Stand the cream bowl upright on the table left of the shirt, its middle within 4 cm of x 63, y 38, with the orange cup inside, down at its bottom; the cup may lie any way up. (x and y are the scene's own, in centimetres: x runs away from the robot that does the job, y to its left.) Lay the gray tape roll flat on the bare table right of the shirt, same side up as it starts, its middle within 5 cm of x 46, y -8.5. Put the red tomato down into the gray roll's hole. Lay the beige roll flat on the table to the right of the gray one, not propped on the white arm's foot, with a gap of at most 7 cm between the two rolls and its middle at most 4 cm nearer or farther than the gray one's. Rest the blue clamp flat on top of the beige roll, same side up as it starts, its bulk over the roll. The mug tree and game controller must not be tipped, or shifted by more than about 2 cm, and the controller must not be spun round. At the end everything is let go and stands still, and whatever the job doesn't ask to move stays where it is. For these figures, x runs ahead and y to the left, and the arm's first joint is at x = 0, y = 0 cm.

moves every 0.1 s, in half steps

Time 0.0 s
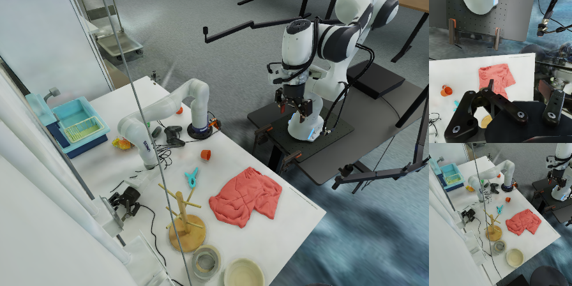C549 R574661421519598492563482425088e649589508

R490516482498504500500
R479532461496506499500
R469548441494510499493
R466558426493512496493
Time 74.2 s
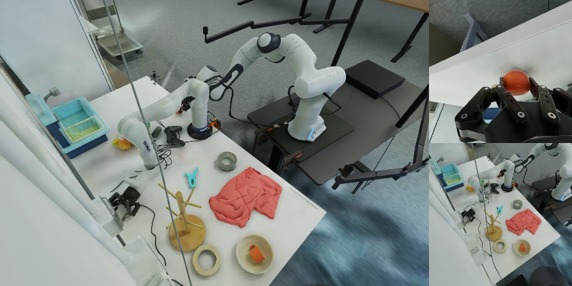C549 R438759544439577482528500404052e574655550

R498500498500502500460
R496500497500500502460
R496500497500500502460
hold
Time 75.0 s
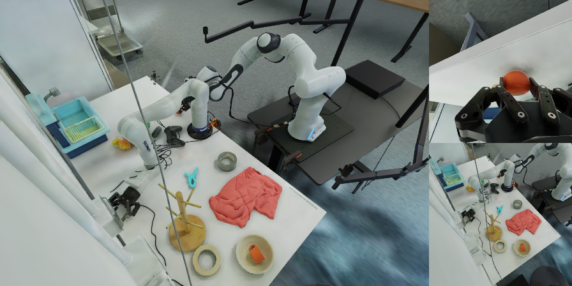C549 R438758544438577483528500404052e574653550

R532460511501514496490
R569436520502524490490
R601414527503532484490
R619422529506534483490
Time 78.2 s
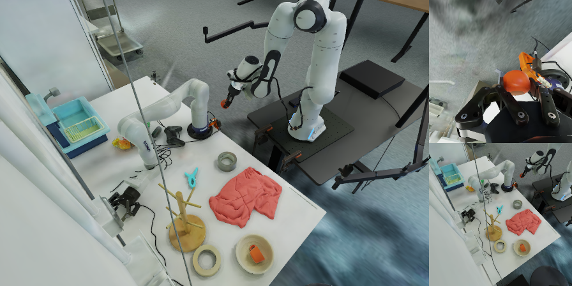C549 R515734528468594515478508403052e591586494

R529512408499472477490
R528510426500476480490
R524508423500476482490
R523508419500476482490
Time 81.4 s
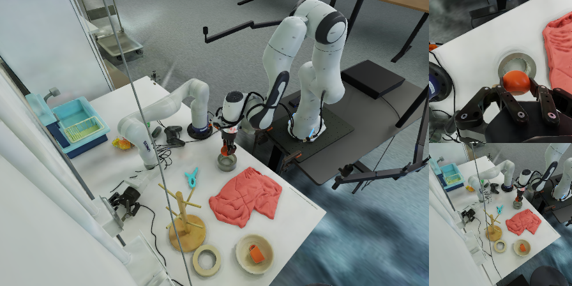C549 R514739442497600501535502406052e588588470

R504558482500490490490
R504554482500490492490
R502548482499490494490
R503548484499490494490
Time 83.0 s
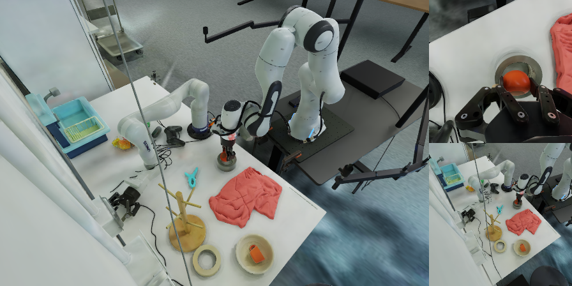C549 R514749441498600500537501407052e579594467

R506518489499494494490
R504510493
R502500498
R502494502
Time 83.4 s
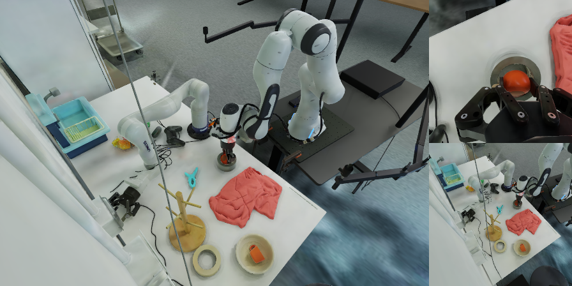C549 R514752439501600500539500408052e577595466

R501492504
R501492504
R504494503
R504494501
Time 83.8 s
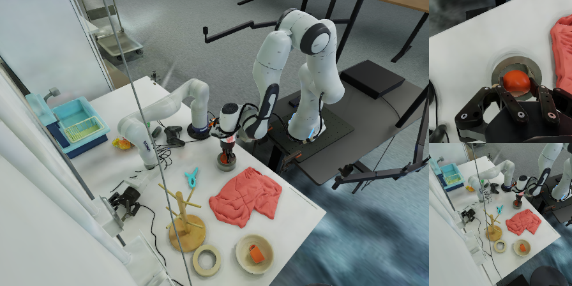C549 R514752440501600500539500408052e577595466

R504494501
R504494501
R504494503
R504494503
R505496503
R505498503
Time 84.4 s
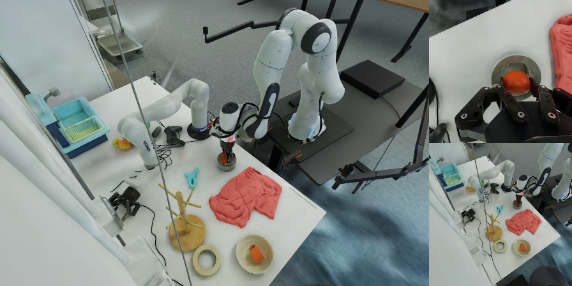C549 R514751440501600500539500408052e577595466

R505500503
hold
hold
hold
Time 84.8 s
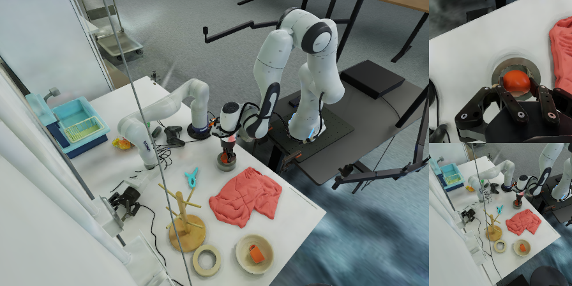C549 R515751440501600500539500408052e578595466

hold
hold
R498500500500500500518
R498500500500500500518
R498500500500500500518
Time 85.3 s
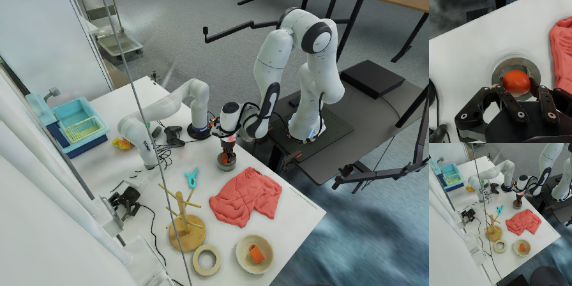C549 R515751440501600500539500408057e578595466

R498500500500500500518
R498500500500500500509
R498502498
hold
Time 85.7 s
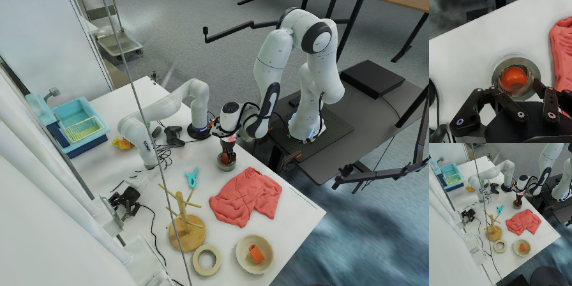C549 R515751440501600500539500408070e578594466

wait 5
R498474498
R498448498500498502500
R501426465497494504500
R508410432494490507500
R517430409494490507500
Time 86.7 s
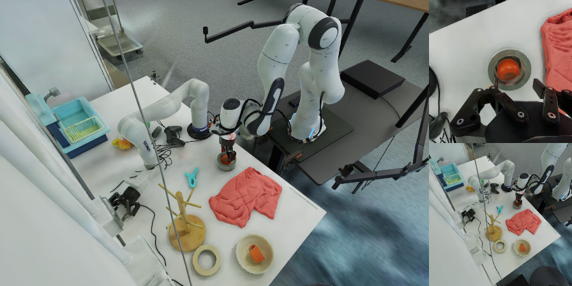C549 R513742434498600498542499409070e583591467

R523454401495492505500
R526480401497494504500
R519496426
R511500427500498502500
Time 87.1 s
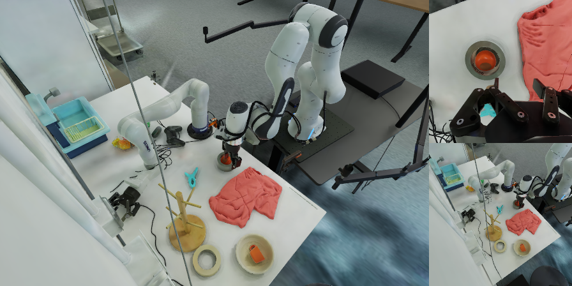C549 R517738420496600496546498411070e587589465

R504502423500498502500
R502504411499496504500
R502508423
R502512421500496502500
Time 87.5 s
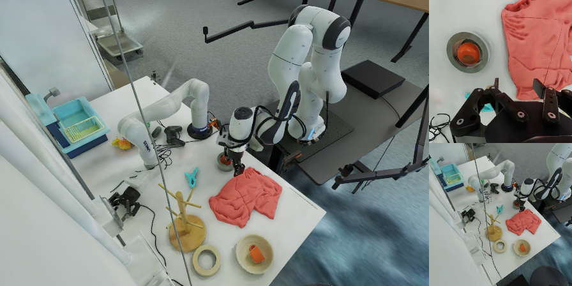C549 R519736408494600494548497412070e588590462

R501514416500496502500
R499514408499496504500
R498514422
R499514418499496504500
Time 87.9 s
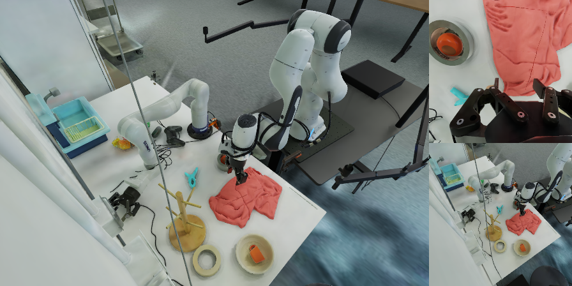C549 R520736397493599492550497414070e587592458

R497514414499496504500
R497514405499494504500
R498514420499496504500
R499516418499496504500
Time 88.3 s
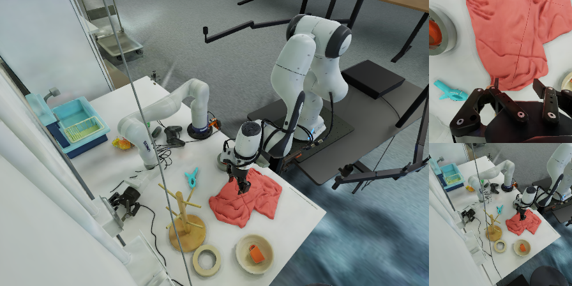C549 R521736384491599489553496415070e586594453

R499516414501496504500
R499514406501494506500
R496514420501496504500
R494516419501496504500
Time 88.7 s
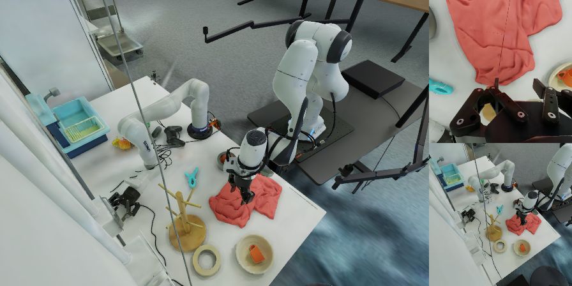C549 R523735372489599487556495417070e585597448

R490516418501496504500
R488516410501496504500
R489518424503496505500
R484520419503496505500
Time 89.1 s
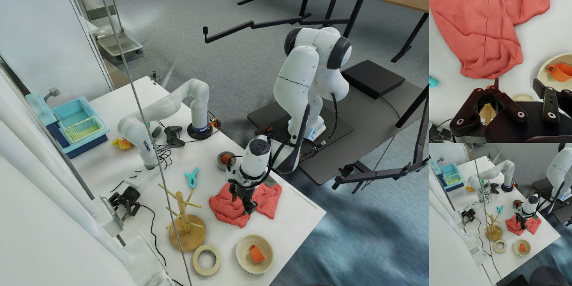C549 R524735360489598485558495419070e585600444

R481522414503496507500
R477522405501496506500
R478522420501496506500
R472524419501496506500
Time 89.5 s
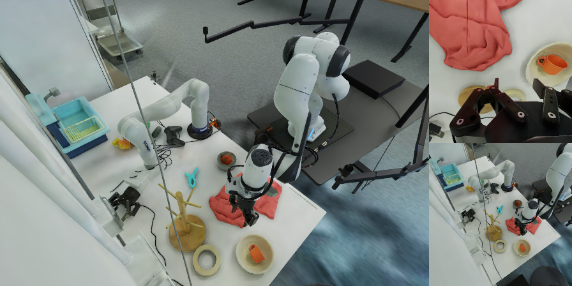C549 R523735348487598483561494421070e583605438

R466526415502496509500
R462526406502496509500
R467526422502496509500
R462528419500498510494
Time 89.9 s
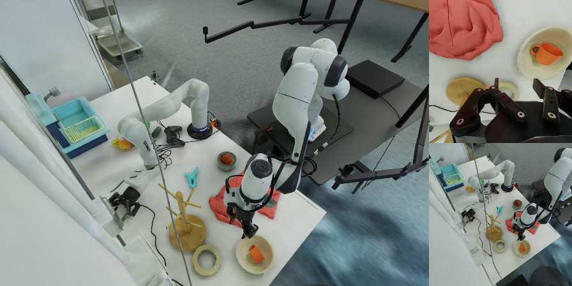C549 R520736336485597481563494422069e582612433

R454530417500500512494
R445530409499502516500
R453530423499502514500
R447532422499502514494
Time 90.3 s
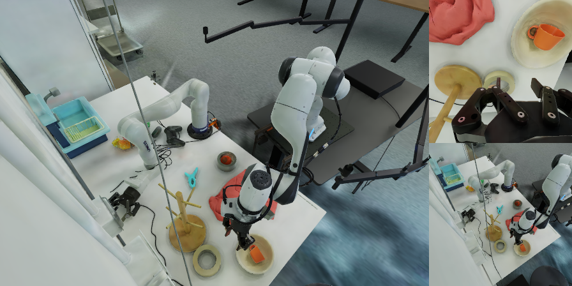C549 R515737325481596478563495423063e580619427

R444534427499502514494
R441532429501502516495
R446530436501502515500
R456528446501500513500
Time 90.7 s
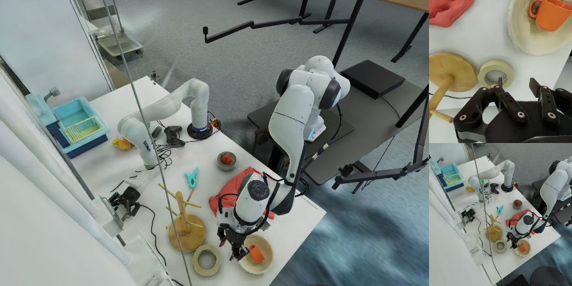C549 R509739317477594477563496422057e579627422

R462526455501500513500
R465524462502500511500
R468524469502502511500
R471522472502502509500
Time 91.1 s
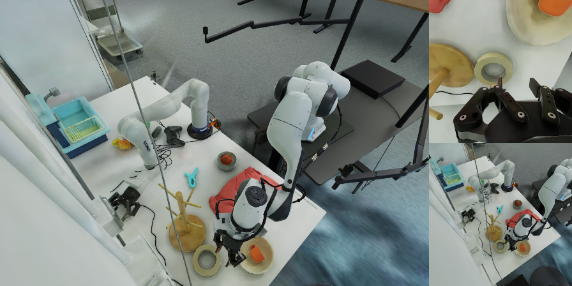C549 R505740312474593475563497422057e578633420

R474522476502502509500
R476520477502500509500
R478520477502500509500
R480520479502500509500
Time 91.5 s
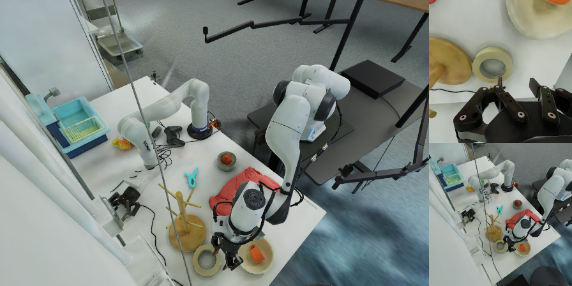C549 R503740310473593475563497422057e578637419

R485520485505500507500
R488520489505500507500
R491518492505500507500
R493516494505500507500
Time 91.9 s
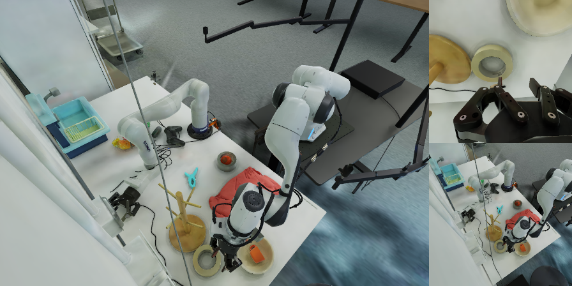C549 R502741309473593474563497422057e577639418

R493516494505500507500
R493516496505500507500
R495514495
R496512497
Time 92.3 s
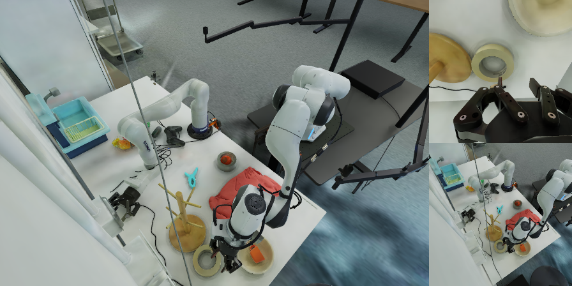C549 R501742309470592476563500422057e578641418

R498506498
hold
R498496502
R500496502
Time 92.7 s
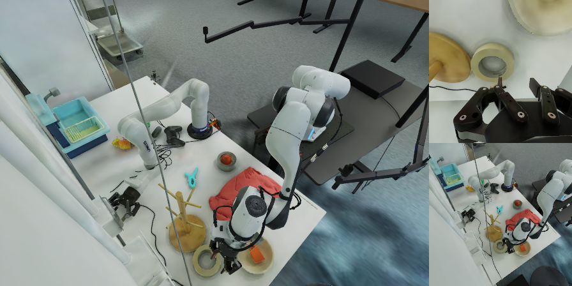C549 R501743308469592476563501422057e578642417

hold
hold
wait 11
R500516508
R500532512
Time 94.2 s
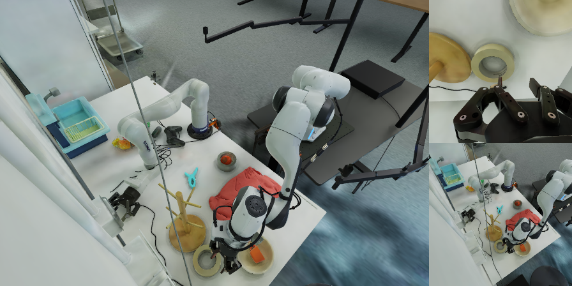C549 R501744309470592477563501422057e578642417

R492554509
R486564499
R481564492
R477558481493500503500
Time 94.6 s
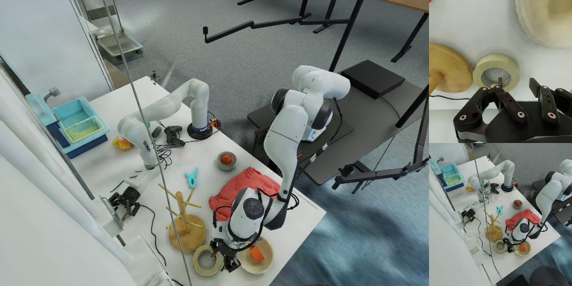C549 R501752312471593479562502422057e577645417

R473548472493498503500
R472538468493498503500
R474528468493498503500
R477526471493498503500
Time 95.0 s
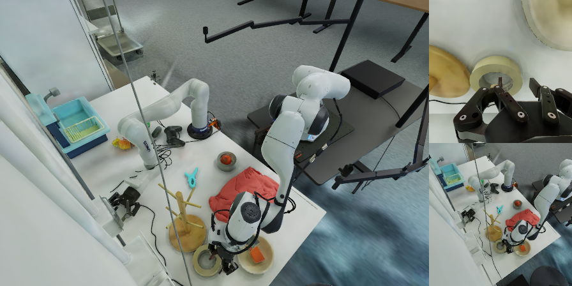C549 R499757311470593479562502422057e576651416

R481524474496498501500
R482524476
R484524476
R484524478
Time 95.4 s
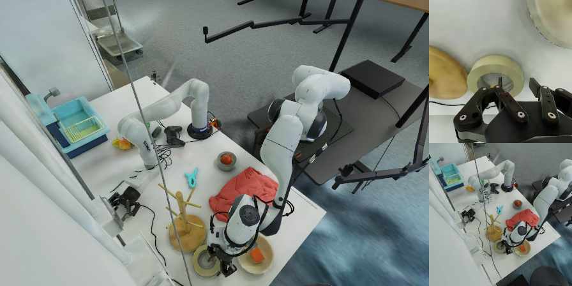C549 R498759309470593479562502421057e576656416

R488518479
R490514482496496501500
R491508484496496501500
R493506484
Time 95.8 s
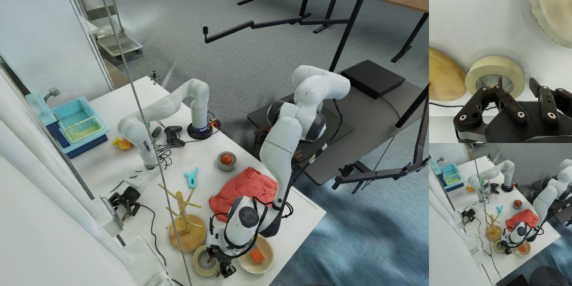C549 R498760309470593479562502421057e576659416

R493504484
R493506484
R493504486
R494502489
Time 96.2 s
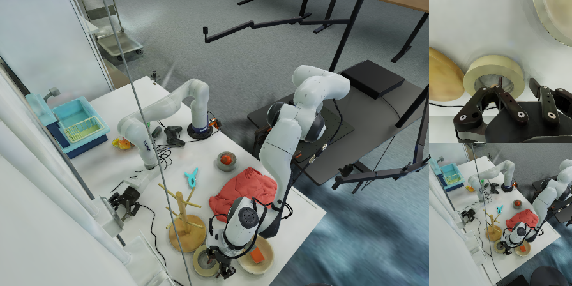C549 R497762308469593478563502422057e576661416

R496498491
R497496493
R499496496
hold
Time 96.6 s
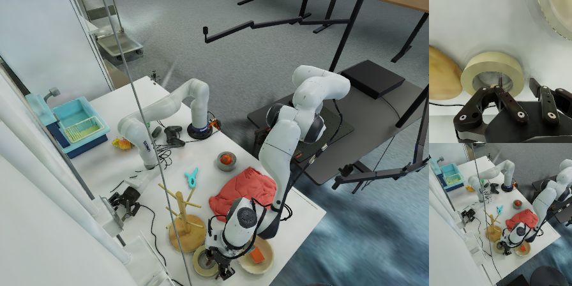C549 R496761307469592476563501422057e576662416

hold
R504500503
R504500503
R504500503
R501500504
R501500504
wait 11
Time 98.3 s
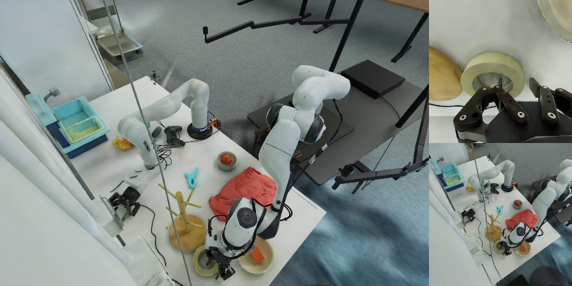C549 R497762307470592476563501422057e576662416

R502496500500500500460
R500496500500500500460
R500498500500500500460
R500498500500500500460
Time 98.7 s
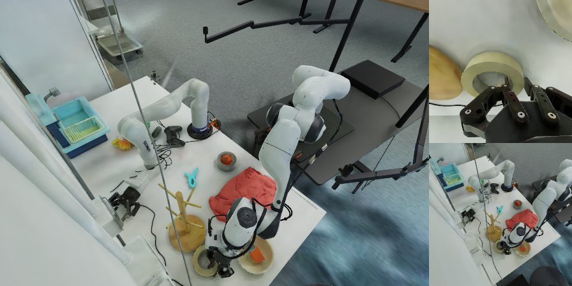C549 R497761307470592476563501422030e576662416

R502500500500500500465
R500500500500500500476
R500502500500500500477
R500502500498500500477
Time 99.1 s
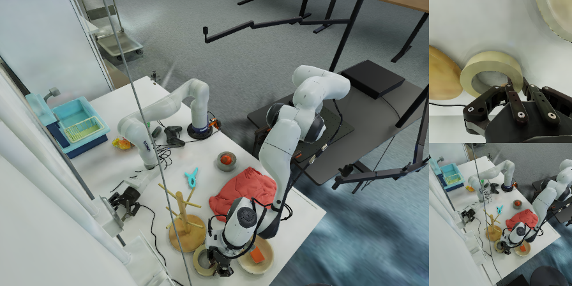C549 R497761307470592477563501422023e576661416

R500502498498500500477
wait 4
R500474498500502500490
R500448498500504500490
R508404502500512500490
R517364506500518500490
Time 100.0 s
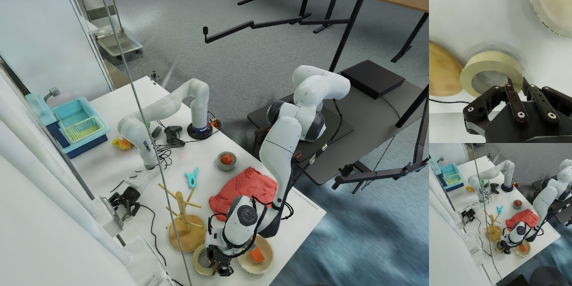C549 R497756306470592476561499421023e576657416

R545380521502522500490
R569410543504524501490
R586446561506526499490
R566470555506520501490
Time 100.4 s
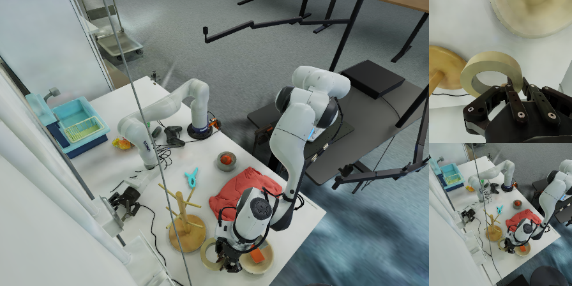C549 R505744309469592479553499415023e581640416

R542482574504518503490
R520482590503516505490
R507482606501516504490
R504480589501512504490
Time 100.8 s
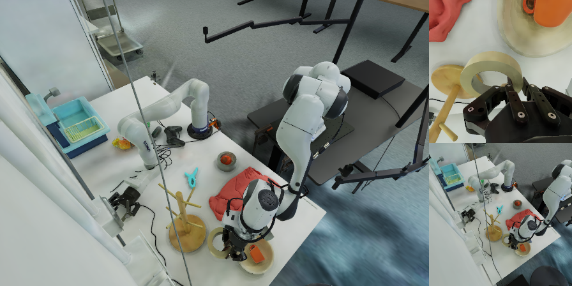C549 R510744320468593482547499412023e585629418

R500476588501510504490
R498474587501510504490
R495474593501510506490
R495476574501506506490
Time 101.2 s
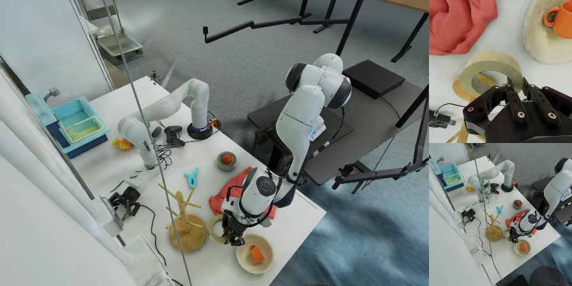C549 R509744333467593484542499409023e587621422

R492476576501508506490
R490476578501508504490
R484476587501510504490
R486476569501508504490
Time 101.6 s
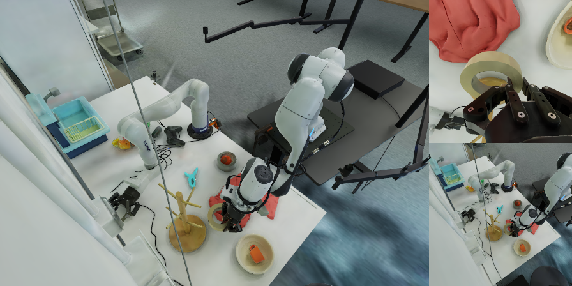C549 R508744346467593486538500408023e587616425

R483474570501508506490
R483474572499508506490
R481476582499508506490
R482476566499506504490
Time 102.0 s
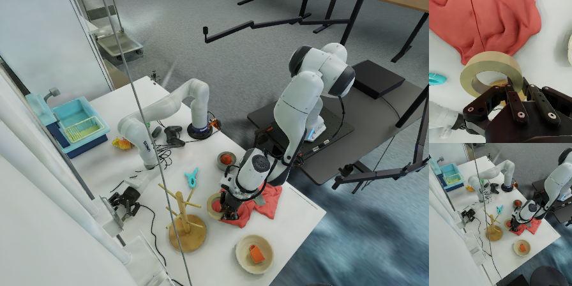C549 R506744358465593487534500406023e588611429

R482476568499508504490
R482476568499508504490
R478476577499508504490
R479478561499506504490
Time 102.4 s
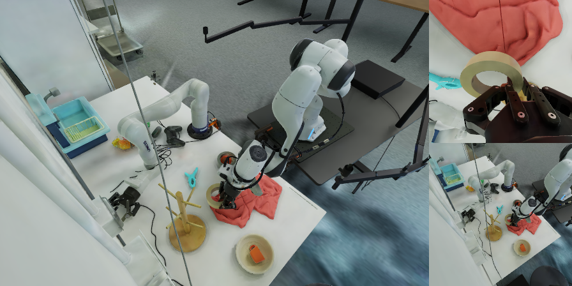C549 R505744370465593489530500405023e588608432

R478476565499506504490
R478476569499508506490
R476476577499508506490
R477476561499506504490
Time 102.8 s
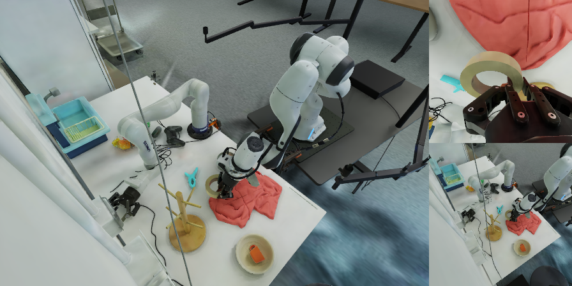C549 R503744383464593491525500403023e588605435

R479476561499508504490
R476476565499512504490
R472476574499514504490
R476476558499512504490
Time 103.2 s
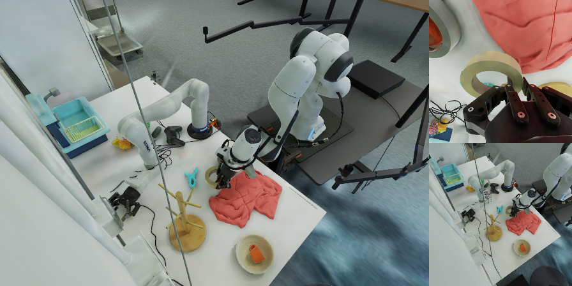C549 R501744395464593494519501402023e588602438

R475476560499514506490
R475476564499518506490
R472478574499522506490
R474478556499518504490
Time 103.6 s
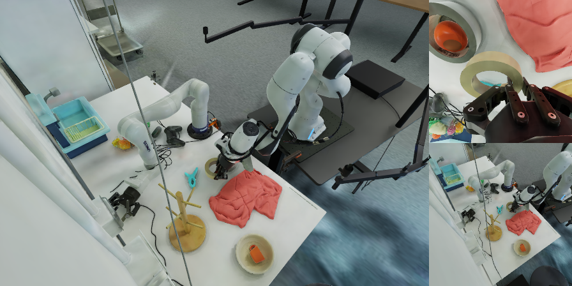C549 R499744408463593498509501400023e588601440

R474478556497518504490
R474476558497520504490
R469476569497522505490
R470476557497518505490
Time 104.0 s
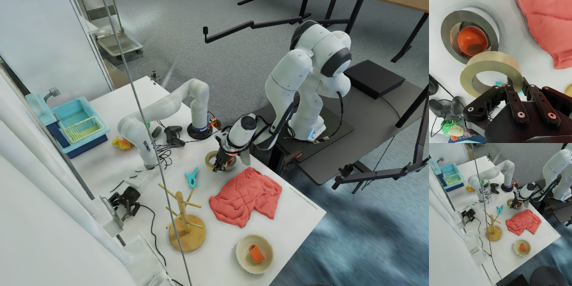C549 R498743419463593502499502400023e588600442

R469478559497520505490
R469478561497522504490
R467478571497524504490
R468478557497520504490
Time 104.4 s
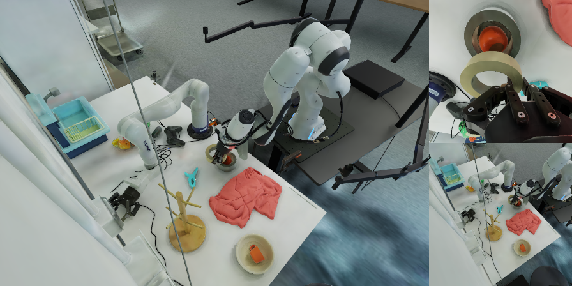C549 R497744431464593506488502401023e587599444

R465478560497520505490
R464478564497522505490
R462478574497524505490
R464478558497520505490
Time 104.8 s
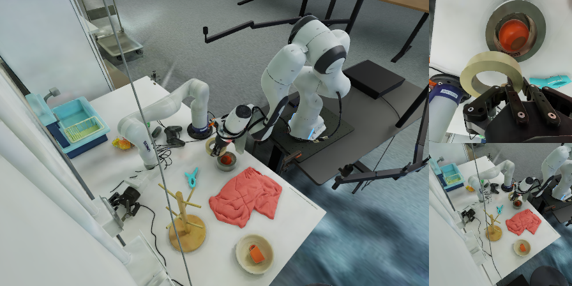C549 R496744443465593510477502403023e585598446

R463486560497520505490
R463494562497524505490
R463500560499524506490
R462522543499516506490
